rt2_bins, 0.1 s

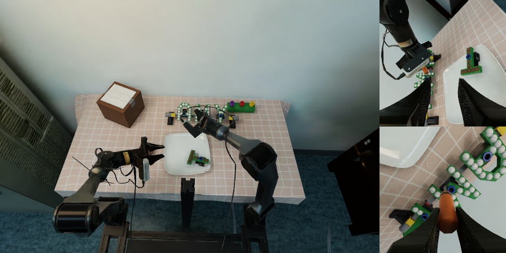R 417 -84 142, 65 -2 -76, 57 68 47, 20. L 205 109 208, 38 -87 -32, -64 0 -77, 34. Camera -190 -1 1019, 54 -1 -84, 1 -100 2

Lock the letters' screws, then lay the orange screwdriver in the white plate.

0 128 128 128 128 128 128 255 128 128 128 128 128 128 166
